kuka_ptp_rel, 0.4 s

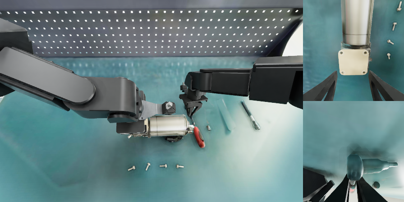R joints -59 25 101 -74 -100 -33 75, 476 -149 19, -47 1 -88, 21 -97 -12, 11. L joints 78 -30 -113 133 55 22 -75, 377 69 202, 20 -9 -98, -98 -3 -20, 54. Torso joints 12. Base. Camera 217 26 578, 51 0 -86, -1 -100 0

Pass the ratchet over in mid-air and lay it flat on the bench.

R: PTP_REL {A1 -0.81, A2 1.11, A3 -0.08, A4 -2.81, A5 -0.63, A6 -1.82, A7 0.55}
R: GRIP(0.0)
L: PTP_REL {A1 0.00, A2 0.87, A3 0.00, A4 0.53, A5 -2.09, A6 1.96, A7 -0.91}
L: GRIP(54.7)
SET_base({forward 0.0, left 0.0, turn_left 0.05})
